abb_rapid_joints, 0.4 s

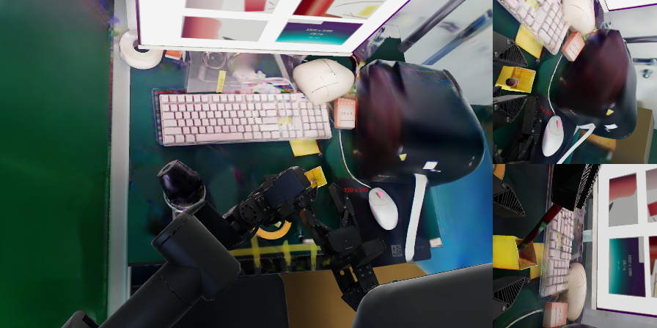R joints 28 -40 35 -97 -19 -32 -27, 323 -196 48, 95 21 -22, 22 -98 0, 73. L joints 2 20 -44 -125 7 45 -15, 322 -133 116, 40 -79 -47, -87 -49 8, 38. Camera 152 200 872, 26 -25 -93, -6 -97 24
T_ROB_R: MoveAbsJ [28.1,-40.1,35.1,-96.7,-18.7,-31.7,-26.9], vmax, fine, tool0;
T_ROB_R: g_MoveTo 73.1;
T_ROB_L: MoveAbsJ [2.0,20.3,-43.6,-124.8,6.9,44.9,-15.2], vmax, fine, tool0;
T_ROB_L: g_MoveTo 38.2;

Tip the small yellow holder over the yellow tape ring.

T_ROB_R: MoveAbsJ [34.8,-44.5,33.9,-102.7,-17.1,-33.4,-30.6], vmax, fine, tool0;
T_ROB_R: g_MoveTo 73.9;
T_ROB_L: MoveAbsJ [1.4,22.3,-39.4,-131.6,9.5,50.8,-17.2], vmax, fine, tool0;
T_ROB_L: g_MoveTo 38.6;
